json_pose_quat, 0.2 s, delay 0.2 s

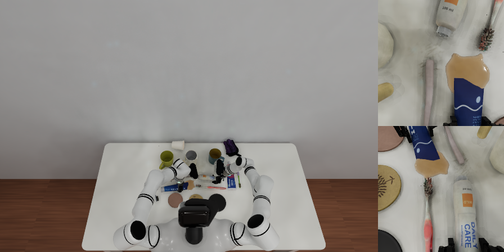R 413 -157 24, 9 40 -91, 99 -16 3, 39. L 366 80 20, 6 15 -99, -98 -16 -9, 43. Camera -162 41 1469, 57 -2 -82, -3 -100 1
{"right": {"position": [0.413, -0.157, 0.024], "rotation": [0.122, -0.742, -0.638, -0.168], "gripper": 0.039}, "left": {"position": [0.366, 0.080, 0.020], "rotation": [0.079, -0.760, 0.645, 0.025], "gripper": 0.043}}

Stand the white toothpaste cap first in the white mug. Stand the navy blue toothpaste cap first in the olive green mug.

{"right": {"position": [0.414, -0.158, 0.025], "rotation": [0.121, -0.740, -0.640, -0.168], "gripper": 0.000}, "left": {"position": [0.365, 0.080, 0.017], "rotation": [0.079, -0.758, 0.647, 0.025], "gripper": 0.000}}
